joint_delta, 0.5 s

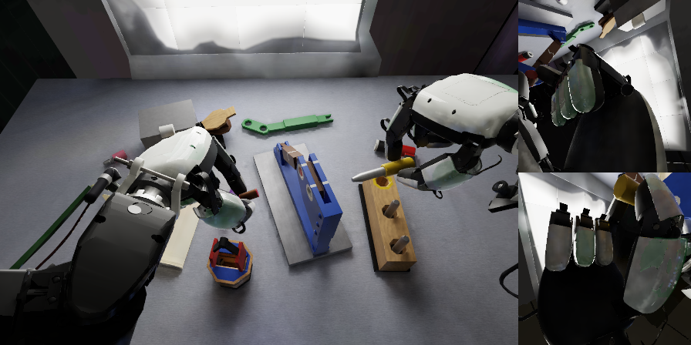R joints -37 -41 44 31 29 -79, 412 -150 148, -9 79 -60, -96 -24 -17, 15, tips 47 91 67, 47 51 70, 23 73 8, 36 71 -7, 49 71 -22. L joints 32 -58 28 -83 -67 97, 375 61 140, 22 -81 -54, 96 28 -3, 10, tips 29 -91 73, 28 -52 75, 18 -73 13, 35 -70 1, 50 -70 -13. Camera 166 30 500, 57 2 -82, -2 -100 -4

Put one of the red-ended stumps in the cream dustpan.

R506502503504489503485t500500500i500500500 L523565491517539483490t500500500
